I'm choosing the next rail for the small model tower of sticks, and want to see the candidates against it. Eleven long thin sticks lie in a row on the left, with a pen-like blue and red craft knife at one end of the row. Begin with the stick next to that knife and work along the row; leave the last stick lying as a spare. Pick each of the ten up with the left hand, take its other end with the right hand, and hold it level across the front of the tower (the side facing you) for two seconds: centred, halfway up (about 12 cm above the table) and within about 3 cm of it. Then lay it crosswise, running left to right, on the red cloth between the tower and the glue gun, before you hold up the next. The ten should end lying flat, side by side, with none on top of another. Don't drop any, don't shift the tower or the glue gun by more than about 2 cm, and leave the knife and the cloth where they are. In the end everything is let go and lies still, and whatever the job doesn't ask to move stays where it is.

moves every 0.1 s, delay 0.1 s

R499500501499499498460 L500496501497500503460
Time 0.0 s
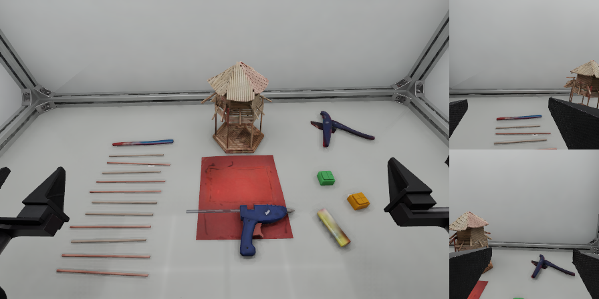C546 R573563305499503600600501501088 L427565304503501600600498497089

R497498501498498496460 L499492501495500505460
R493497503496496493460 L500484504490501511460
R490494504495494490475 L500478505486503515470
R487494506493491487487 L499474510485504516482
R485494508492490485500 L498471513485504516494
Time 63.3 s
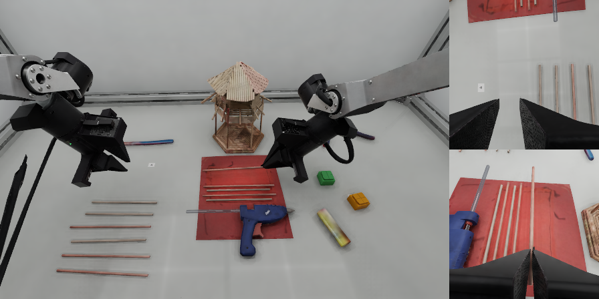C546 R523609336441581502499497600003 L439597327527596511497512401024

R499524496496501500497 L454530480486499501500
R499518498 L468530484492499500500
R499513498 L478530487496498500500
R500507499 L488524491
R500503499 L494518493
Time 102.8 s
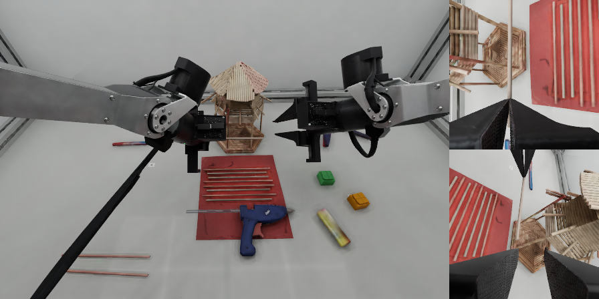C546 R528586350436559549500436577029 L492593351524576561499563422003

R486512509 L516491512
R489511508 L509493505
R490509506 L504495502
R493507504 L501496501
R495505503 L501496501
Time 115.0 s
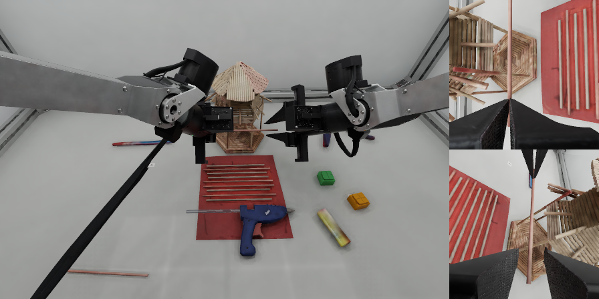C546 R525591354435559548498436577029 L493591354525574562501564423003

hold
hold
hold
hold
hold
R499501500500501500471
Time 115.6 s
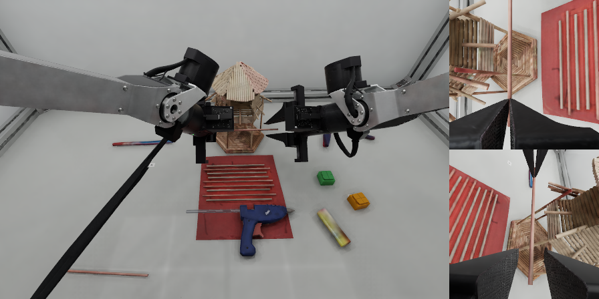C546 R525591354435559548499436577023 L493590354525574562501564423003

R499501500499501500471
R499501504499500500484 L500500505
R500501509 L500500509
R500501512 L500499512
R500500512 L501499512
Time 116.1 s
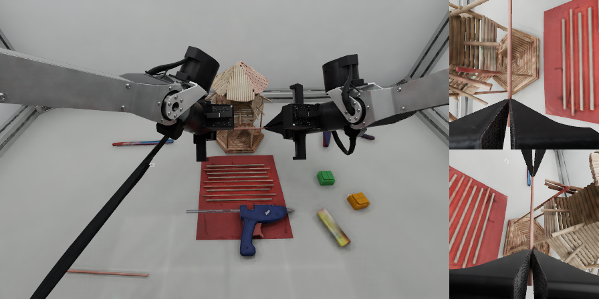C546 R525591357436559548500436577003 L493591357525574562501564423003

R500500507 L501499508
R500500503 L501499504
hold
hold
hold
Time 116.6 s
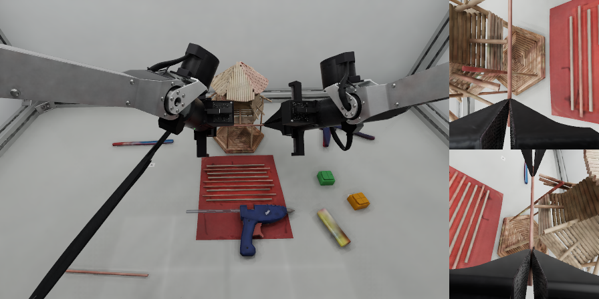C546 R525591359436559549500436577003 L493591359525574562501564423003

hold
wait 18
R500500496 L500500496500500500522
R500500492 L500500492500500500522
R501502488 L495495486500500500515
R500502488 L488491482
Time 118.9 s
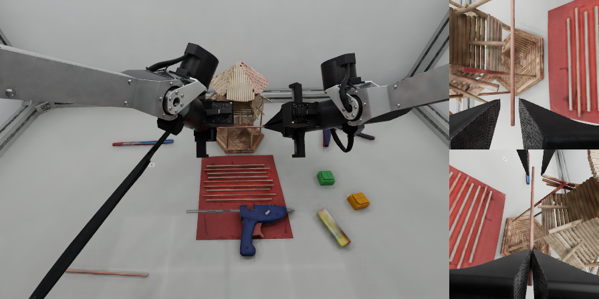C546 R525592357436560548499437578003 L493590356526574562500564423024

R498509486494501499498 L473482469497496497500
R497517483488501498497 L462477457493493494500
R496522487480501497498 L453476451488488489500
R497524494475502497497 L450479449485485486500
R497524500475502497497 L449483450487483485500
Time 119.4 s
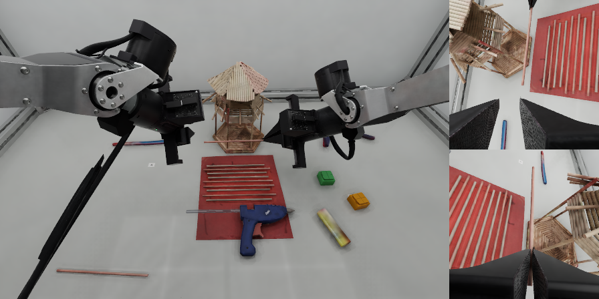C546 R524599350438571533499457590003 L477576338530577556521552417025

R497524502475501497497 L452484452489483483500
R497523502477501497498 L459490458492487487500
R498521503480501497498 L465493466494490491500
R498520502483501498497 L477498477496495495500
R498519503486501498497 L484500485498497499500
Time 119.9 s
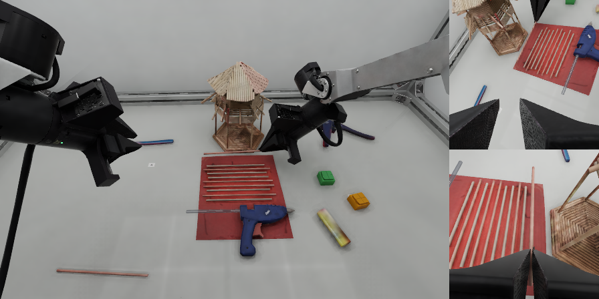C546 R523608350441580506499492600003 L458568320536576554547536419025

R499522503491501499498 L492502492
R499524503495501499497 L496503496
R500520501 L498503498
R501514501 L499503498
R501507501 L499503498
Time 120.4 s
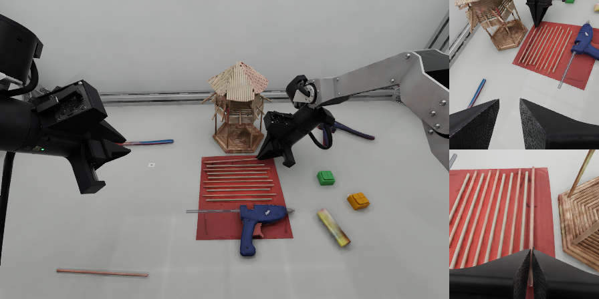C546 R522616351441581498499501600003 L457569318535577554547535419025

R501503501 L499502499
hold
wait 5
R501500500500500500514
R500500500500500500511
R501497500500500500508
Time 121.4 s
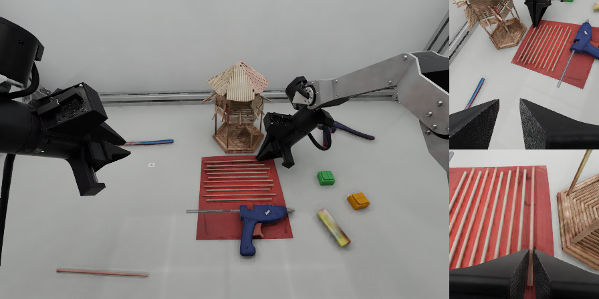C546 R522616351441581499499501600013 L457569318535577553547535419025

R503494500
R506486499
R509480498
R519464492502501501500
R528452486502502502500
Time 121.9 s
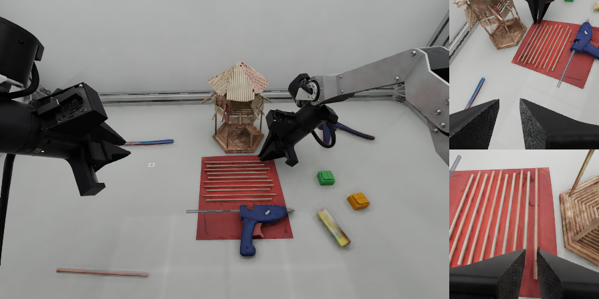C546 R525611350442581498499502600014 L457569318535577553547535419025

R532450480504508503500
R531453479507514505500
R530458474508516505500
R531459472508516505500
R531460471509516504500
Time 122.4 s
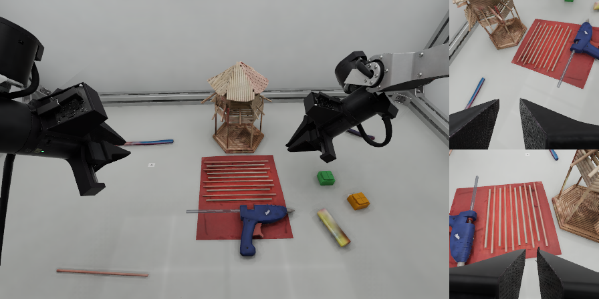C546 R540592339439578517520495598014 L457569318535577553547535419025

R531461471509517504500
R529463471509516503500
R528466471509515503500
R525470474508511502500
R523473477506507501500
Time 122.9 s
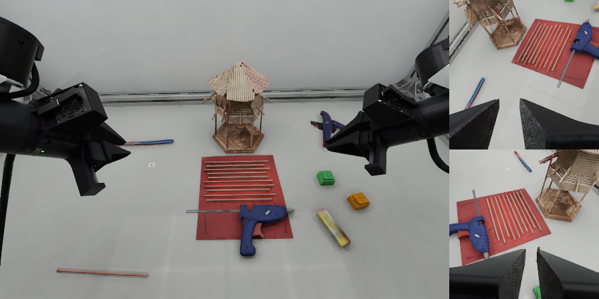C546 R554578326444572541545485588014 L457569318535577553547535419025

R516480483504504501500
R511487488502502501500
R505493493
R501497497
R499498498
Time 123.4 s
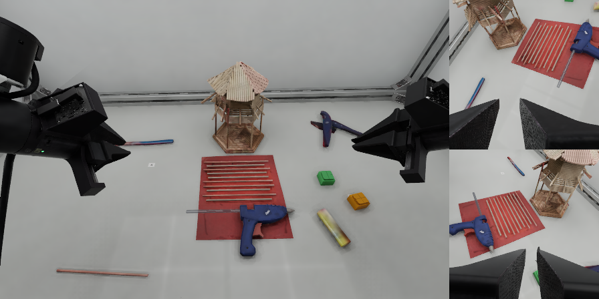C546 R559573322445571545549483586014 L457569318535577553547535419025

R499498499
R499498499
R499498499
hold
hold
hold
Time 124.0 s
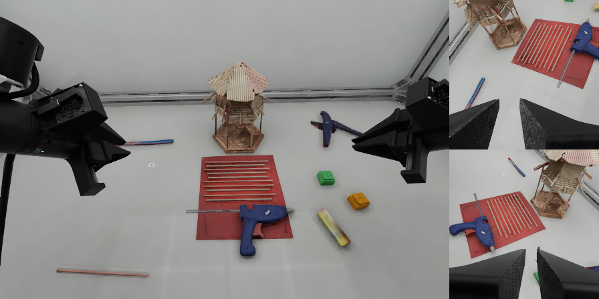C546 R559572321445570544548484586014 L457569318535577553547535419025

hold
hold
hold
hold
hold
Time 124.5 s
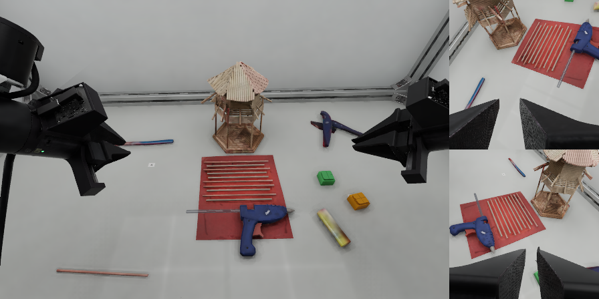C546 R559572321445570544548484586014 L457569318535577553547535419025

hold
hold
hold
hold
hold
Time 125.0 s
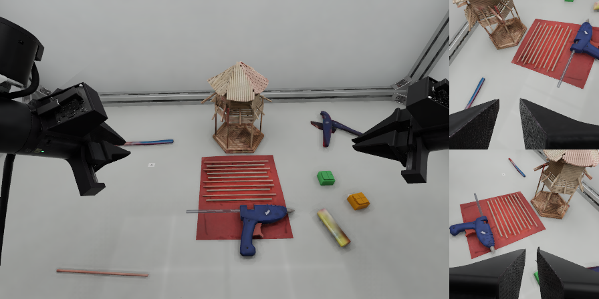C546 R559572321445570544548484586014 L457569318535577553547535419025

done
